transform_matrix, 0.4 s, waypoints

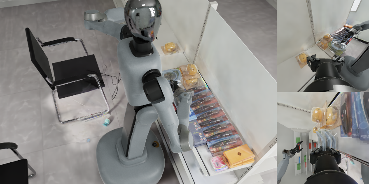R 287 195 78, 8 93 -37, -3 -37 -93, 18. L 260 503 212, 53 -52 -67, -70 -72 -1, 102. Camera -308 -945 1432, 19 62 -76, 96 -29 0
right matrix: 0.997 -0.026 0.075 0.287 -0.080 -0.371 0.925 0.195 0.004 -0.928 -0.372 0.078; gripper: 0.018
left matrix: 0.476 -0.699 0.534 0.260 -0.471 -0.715 -0.516 0.503 0.743 -0.006 -0.669 0.212; gripper: 0.102

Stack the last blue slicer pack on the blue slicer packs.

right matrix: 0.997 -0.026 0.073 0.286 -0.077 -0.378 0.923 0.194 0.004 -0.926 -0.378 0.072; gripper: 0.010
left matrix: 0.476 -0.699 0.534 0.259 -0.470 -0.715 -0.517 0.503 0.743 -0.005 -0.669 0.212
